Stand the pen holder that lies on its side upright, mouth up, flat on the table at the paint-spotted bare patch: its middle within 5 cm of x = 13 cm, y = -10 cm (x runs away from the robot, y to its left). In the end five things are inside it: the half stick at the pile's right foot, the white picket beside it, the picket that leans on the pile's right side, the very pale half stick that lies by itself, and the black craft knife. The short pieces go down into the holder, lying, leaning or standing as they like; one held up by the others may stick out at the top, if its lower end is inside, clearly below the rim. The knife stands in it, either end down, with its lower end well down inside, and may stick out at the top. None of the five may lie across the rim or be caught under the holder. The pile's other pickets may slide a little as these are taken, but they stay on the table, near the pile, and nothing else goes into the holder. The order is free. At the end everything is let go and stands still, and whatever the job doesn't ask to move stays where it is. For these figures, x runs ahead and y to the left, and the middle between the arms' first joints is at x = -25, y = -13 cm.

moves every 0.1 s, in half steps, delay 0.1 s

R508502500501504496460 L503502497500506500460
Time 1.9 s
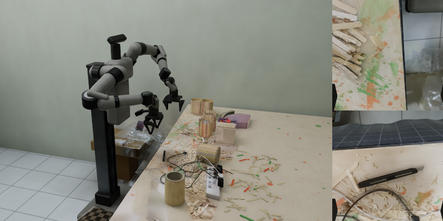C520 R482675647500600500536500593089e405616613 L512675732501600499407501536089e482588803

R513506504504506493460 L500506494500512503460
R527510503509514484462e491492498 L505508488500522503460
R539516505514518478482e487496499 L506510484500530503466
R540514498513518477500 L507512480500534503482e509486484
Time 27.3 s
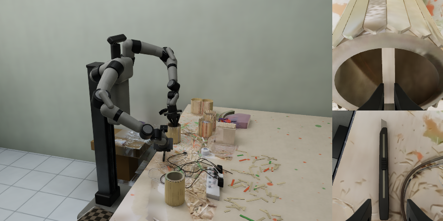C520 R497698631506577564600498493030e418616615 L515688689518597483570499571009e500587767

R492512506 L497514500
R492512506 L499514501
R492514506 L496514502
R492514506 L494514500
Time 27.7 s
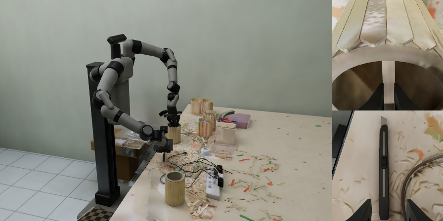C520 R497699631506577564600498493030e418617615 L515690690518597483570499571009e500588767

R492512506 L496514499
R493510505 L497512500
R493508505 L496510502499500501510
R493506505 L494508500499500501510
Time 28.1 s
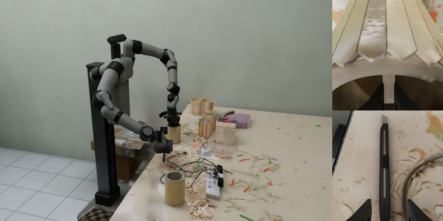C520 R497700631506577564600498493030e419618615 L515692689518597483570499571010e501590766

R493506505 L496506502500500500507
R493506505 L496504502
R495506503 L496502502
R497504503 L496502502
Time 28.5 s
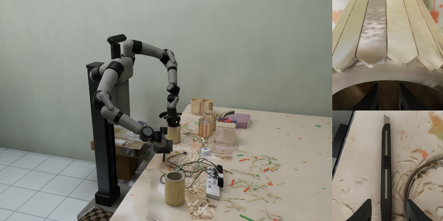C520 R497701631505577564600499495030e419618616 L515692689519597483570499571017e501590766

L496502502
L497502500
hold
hold
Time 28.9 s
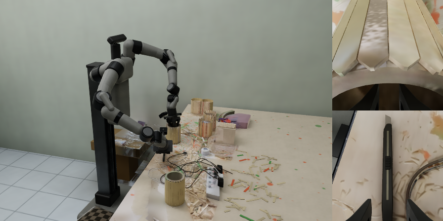C520 R497701631504577564600499495030e419619616 L515693690518597483570499571017e500590767

hold
L497484500500500500506
L499466499500500500506
L487444491498496496500
L482428487495490490500
L462448471488486487500
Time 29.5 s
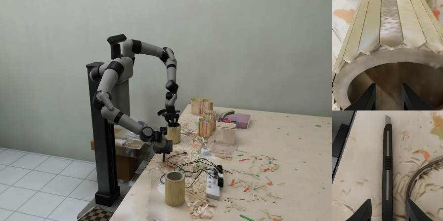C520 R497701631504577564600499495030e419619616 L511686688520596482570499572022e500587768

L450476466486484482500
L452498479492488488500
L451514477491488486500
L453522469486482480500
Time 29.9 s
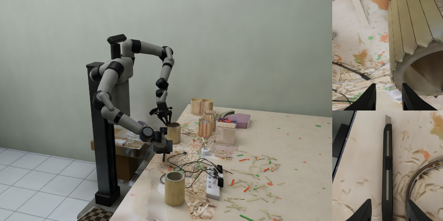C520 R497701631504577564600499495030e419619616 L504681682533591476561498579022e499587769

L448522477491490489500
L461540487492492491500
L485550490489486482500
L480558498492488488500
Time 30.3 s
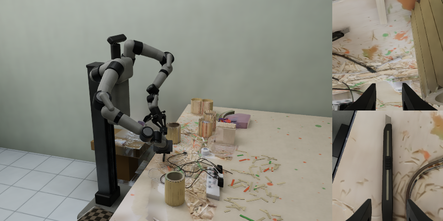C520 R497701631504577564600499495030e419619616 L497687678546584473553499585022e501596765

L480550495493492493500
L495538493494492492500
L499534499497492492500
L492530500497496495500
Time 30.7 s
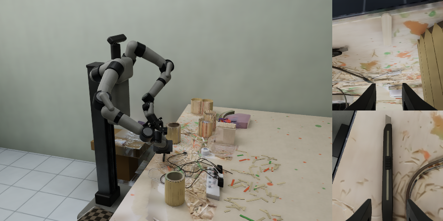C520 R497701631504577564600499495030e419619616 L494696677553580472547500588022e500607761

L499522499
L504516498
L504514498
L501514499
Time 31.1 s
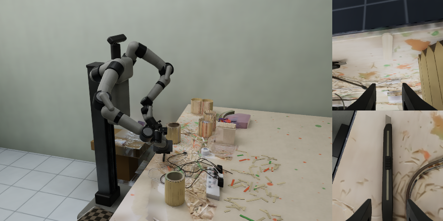C520 R497701631504577564600499495030e419619616 L494701678555579472546500589022e500612759

L501512499
L501508499
L503506497
L503508497
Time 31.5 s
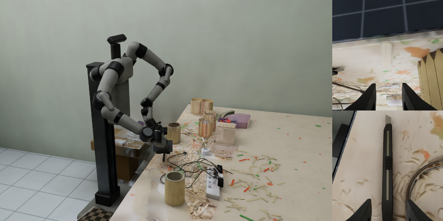C520 R497701631504577564600499495030e419619616 L494703678555579473545499589022e499613759

L503510497
L501506499
hold
hold
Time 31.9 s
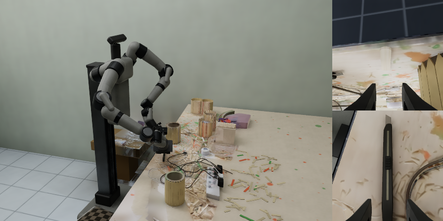C520 R497701631504577564600499495030e419619616 L494704678555579472545499589022e499614758

hold
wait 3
L501514496
L501530496
L500534497
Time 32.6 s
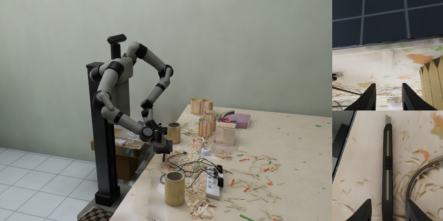C520 R497701631504577564600499495030e419619616 L494706677556578472546499589022e499615758

L498530496
L498522496
L500514497
L501510499
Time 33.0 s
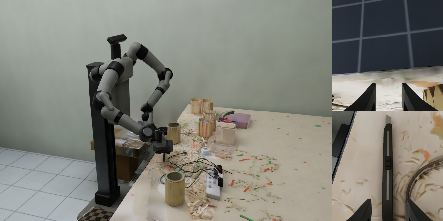C520 R497701631504577564600499495030e419619616 L495712677555578472546499589022e498619757

L501510499
L500510500501500501484
L501508501501500501484
L499504507501500501494
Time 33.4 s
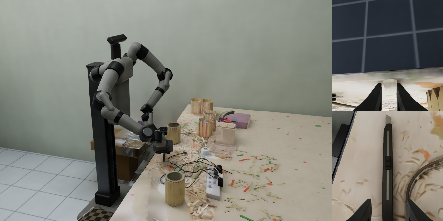C520 R497701631504577564600499495030e419619616 L495712676556578471546500589011e498620756

L499504507
L499502504
L497502503
L496494504
L496484504
L495454506503498505500
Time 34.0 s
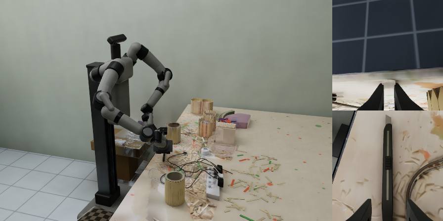C520 R497701631504577564600499495030e419619616 L494711676555578470546501589009e498619757

L499430504505496510500
L505406507508490515500
L509394508510486519500
L508396509510488525500
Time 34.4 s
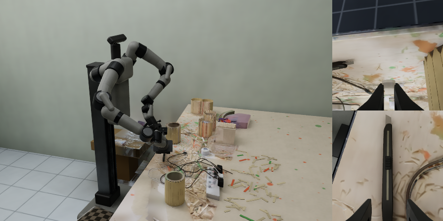C520 R497701631504577564600499495030e419619616 L492696676548584474543503590009e500610761

L508406512511488526500
L511434518511486526500
L508458518512484529500
L510476522513484533500
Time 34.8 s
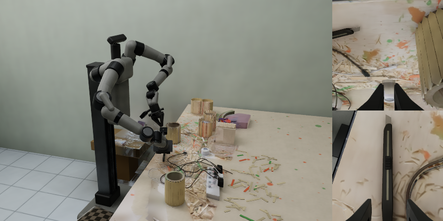C520 R497701631504577564600499495030e419619616 L494679677533593482533506594009e501598767

L510480519512486535500
L511486521513484533500
L513488522513484533500
L510486519512484535500
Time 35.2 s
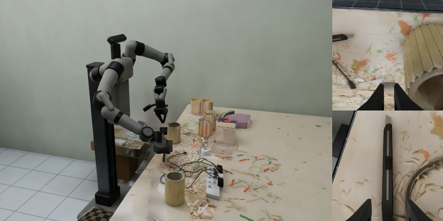C520 R497701631504577564600499495030e419619616 L496675679511599492522506597009e501597770

L510484519512484535500
L510486519513486533500
L508484518510486533500
L505488512507490525500
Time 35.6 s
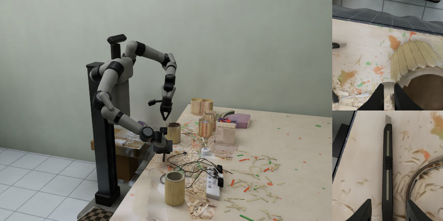C520 R497701631504577564600499495030e419619616 L498672682487599499509503600009e501598771

L501492511505494518500
L498494509505498510500
L499496504e501488496
L497496503e500488497
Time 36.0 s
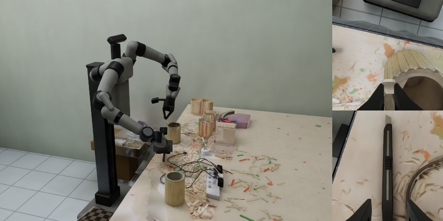C520 R497701631504577564600499495030e419619616 L499671684478597501505500600009e502599771

L499496501
L497494497
L497494497
L497496500
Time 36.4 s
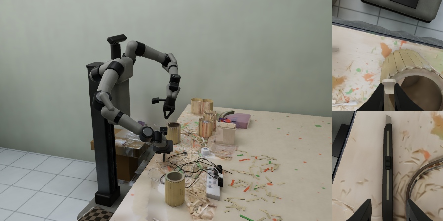C520 R497701631504577564600499495030e419619616 L499671684477597502504499600009e502598771

hold
hold
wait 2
L511502512
L524506524
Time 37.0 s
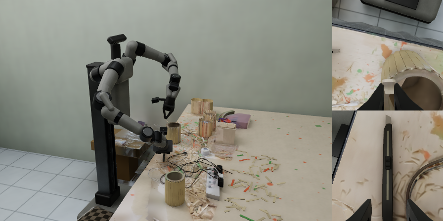C520 R497701631504577564600499495030e419619616 L499670684477597502506500600009e502597772

L542518537
L552530544
L536552532
L519566517e500522494
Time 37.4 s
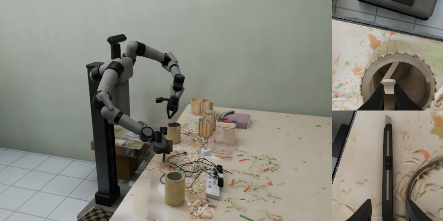C520 R497701631504577564600499495030e419619616 L506674691477597502506500600009e501597774

L507550507e502516491
L500540500
L503538497
L503540500
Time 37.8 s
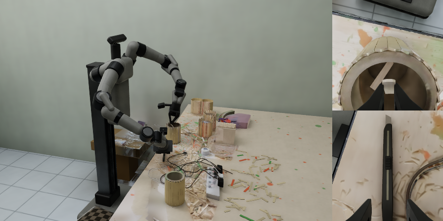C520 R497701631504577564600499495030e419619616 L508683692477597502505499600009e501601774

L500534500
L500528500
L499520501
L500518500
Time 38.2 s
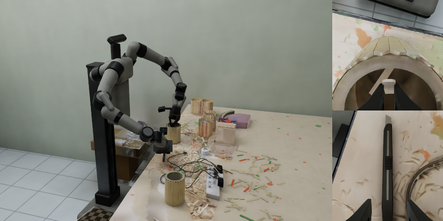C520 R497701631504577564600499495030e419619616 L508688692477597501505500600009e501604773

L500516500
L500518500
L500518503
L500518503
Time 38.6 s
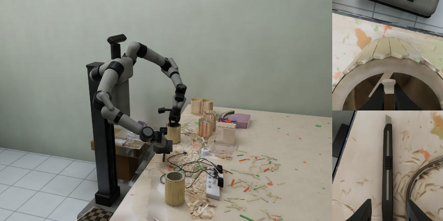C520 R497701631504577564600499495030e419619616 L508690692477597501505500600009e501605772

L500514503
L500512500500500500510
L500510500500500500510
L500510500500500500507
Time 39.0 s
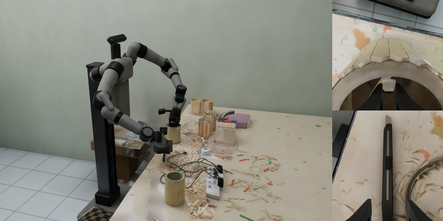C520 R497701631504577564600499495030e419619616 L508692692476597501504500600014e501606772

L501508501
L503506500
L503504500
L501504501
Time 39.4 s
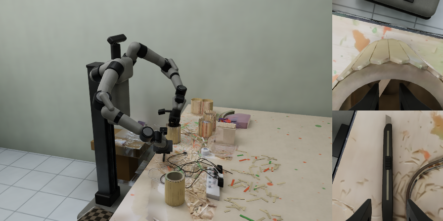C520 R497701631504577564600499495030e419619616 L508692692476597502504500600017e501606772

hold
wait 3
L501484501
L501468501
L508446515503504503500
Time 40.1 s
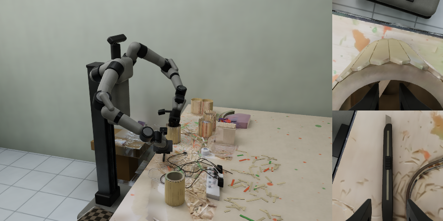C520 R497701631504577564600499495030e419619616 L508692692476597501505500600017e501606772

L519430533507506504500
L535450550510508504500
L539476559509510505500
L534494558510508506500
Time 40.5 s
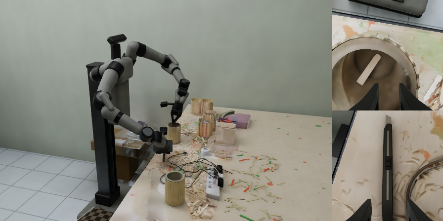C520 R497701631504577564600499495030e419619616 L512681698474597506511497599017e501600774

L536510559512508508500
L537518555510510509500
L532524548509508508500e506498476
L526534537509510508500e508502464
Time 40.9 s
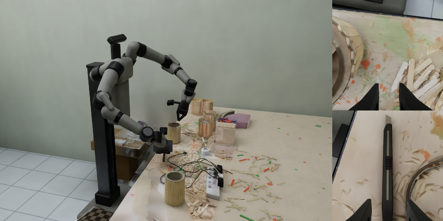C520 R497701631504577564600499495030e419619616 L521685712471594515517490598017e501601774

L531538528507510507500
L534536519506510505500
L515526516507506504500
L505528512506506503500e504504466
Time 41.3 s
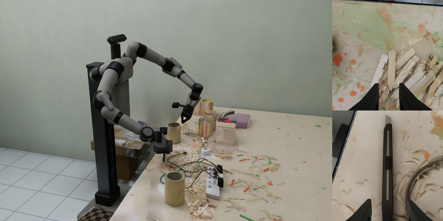C520 R497701631504577564600499495030e419619616 L527691718467592521523486596017e503604767

L509526511504506501500e505500459
L515524510504504501500
L511514502
L503514500
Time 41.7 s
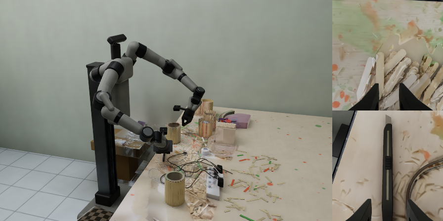C520 R497701631504577564600499495030e419619616 L529697721467591525526483595017e503606761

L496518502e499504480
L496516502e500500479
L499510499
L503504494
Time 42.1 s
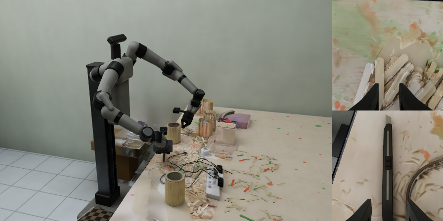C520 R496701631504577564600499495030e419619616 L528701722465590526527483595017e503607758

L501506499
L500506500
L499506499
L499504499
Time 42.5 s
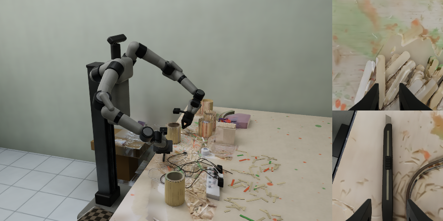C520 R496701631504577564600499495030e419619616 L528702722466591526527483595017e503608758

hold
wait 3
R497514500501502501494 L499514499500502500505
R496530499501502501494 L494530497500502500505
R496542502 L490534499
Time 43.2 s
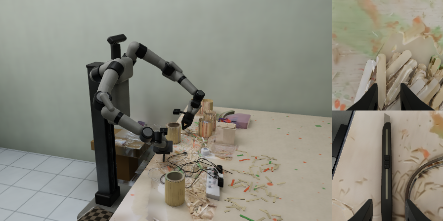C520 R497703631505577564600499494026e419620616 L528704722467591526527483595020e503609757

R497546506 L489528501
R500530506 L494518500
R499518504 L494514500
R500510500 L494512500
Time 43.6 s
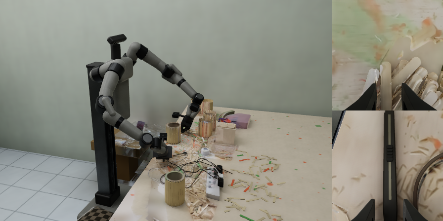C520 R496710631504576564600500494024e421625618 L527709722467591526528483595021e502613756

R500510500 L496510502
R499508501500498500477 L497506500501500501485
R499504501500498500477 L500502500501500501485
R499500501500500500490 L500500500500502500494
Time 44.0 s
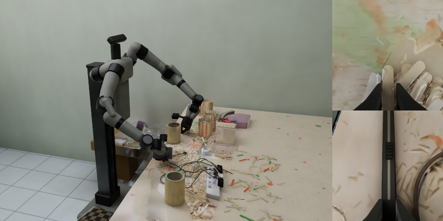C520 R496712631504576564600499494011e422626619 L526711722466590526527483595010e502614756

R497500500500500500490
R499500499500500500490
hold
R499490501 L499488499
R499480501 L499478499
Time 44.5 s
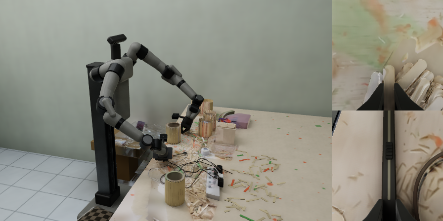C520 R496711631504576564600499494011e421626618 L526711721466590526528483594009e502613756

R503456500496496496490 L501448501
R504440501490494494490 L510420504
R515424498481490486490 L514394502
R518420495473488482490 L514382505
